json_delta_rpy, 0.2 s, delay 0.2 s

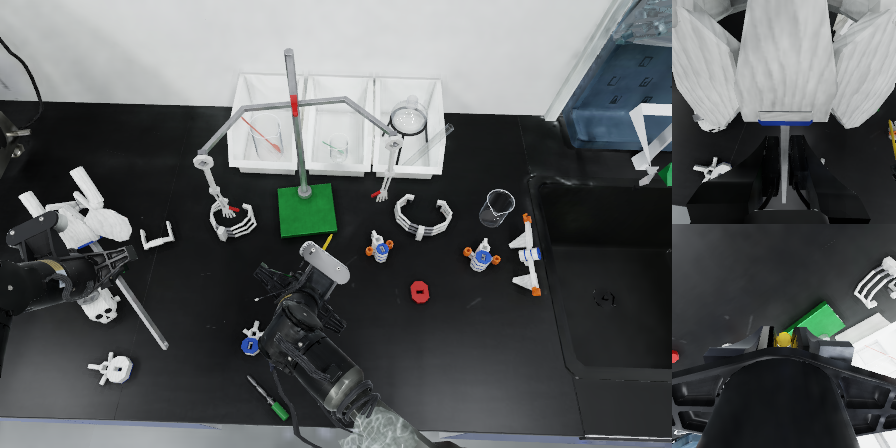R 425 52 132, 57 2 -82, 44 84 33, 12. L 410 340 214, 49 -9 -87, 33 -90 28, 5. Camera 170 -13 839, 47 2 -88, 4 -100 0

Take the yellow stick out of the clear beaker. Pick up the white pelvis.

{"right": {"position": {"x": -10.4, "y": 22.1, "z": -8.1}, "rotation": {"roll": -2.8, "pitch": -2.0, "yaw": 4.1}, "grip": 0.00}, "left": {"position": {"x": -1.6, "y": 10.0, "z": 5.9}, "rotation": {"roll": 1.9, "pitch": -1.3, "yaw": -2.3}, "grip": 0.00}}
